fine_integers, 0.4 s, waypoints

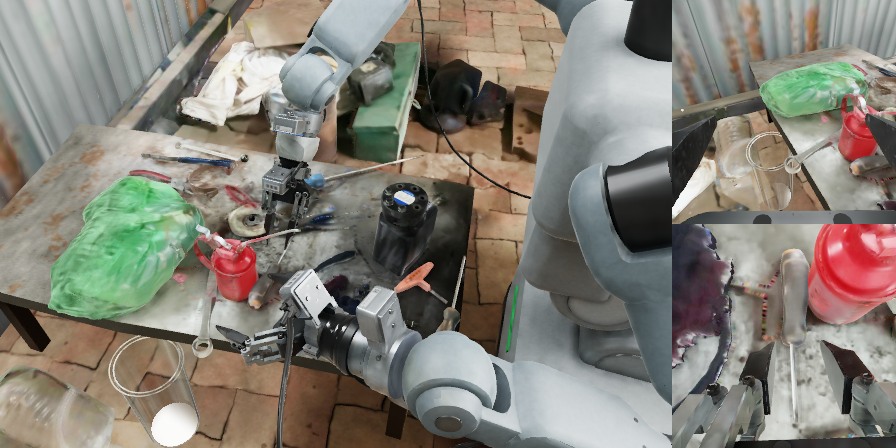R 492 72 61, 4 56 -83, 100 -2 3, 34. L 421 331 246, 93 -26 -26, -27 -96 -4, 101. Camera 169 717 859, 21 -66 -72, -95 -31 0
49205,7217,6118,-19003,-18886,-6187,3426,42106,33087,24568,23577,-3625,18203,10140

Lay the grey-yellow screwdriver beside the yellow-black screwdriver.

49260,10301,2191,-18977,-18918,-6202,3420,42106,33087,24568,23577,-3625,18203,10140
